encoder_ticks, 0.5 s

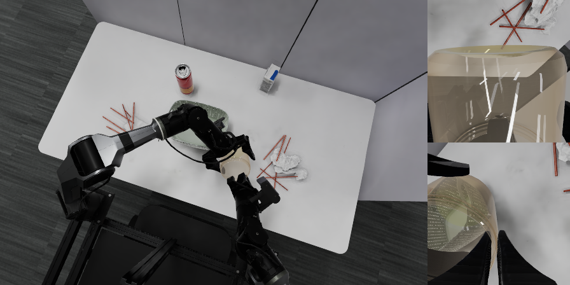R joints 52 59 -29 -50 33 119, 231 -162 181, 69 23 -69, -32 -76 -57, 4. L joints -42 120 -101 -49 62 -50, 269 -129 181, -25 -69 -68, 59 -67 46, 99. Camera 147 -100 945, 20 7 -98, 32 -95 0
2637,2717,1722,1480,2429,3407,4,1576,3417,905,1489,2756,1484,99

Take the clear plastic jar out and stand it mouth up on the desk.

2645,2758,1697,1561,2451,3343,0,1666,3309,961,1545,2800,1503,100
